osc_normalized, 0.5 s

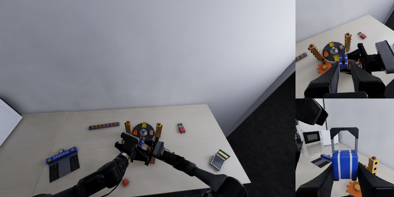R 261 18 273, 44 90 0, 90 -44 -1, 40. L 226 33 366, 71 -37 -60, -45 -89 2, 22. Camera -40 7 971, 69 -4 -72, -3 -100 2

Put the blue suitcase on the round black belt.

[0.000, 0.000, 0.000, 0.000, 0.000, 0.000, 0.45, 0.104, -0.048, -0.063, 0.023, 0.000, 0.005, 0.57]
